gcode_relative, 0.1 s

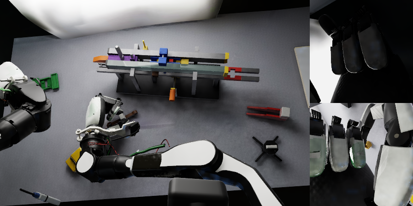R 332 232 28, 2 -4 -100, -86 -51 0, 16, tips 48 94 68, 50 53 72, 23 76 8, 36 74 -7, 49 74 -22. L 371 483 166, 51 -6 -86, 49 84 23, 29, tips 27 -107 64, 26 -52 66, 13 -81 2, 28 -79 -10, 44 -78 -23. Camera 142 22 852, 28 12 -95, 7 -99 -11

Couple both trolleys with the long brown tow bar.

T1 G91 G1 X-0.5 Y-0.7 Z6.9 A0.0 B0.4 C0.0 S0.0
T2 G91 G1 X0.0 Y0.0 Z0.0 A0.0 B0.0 C0.0 S35.3
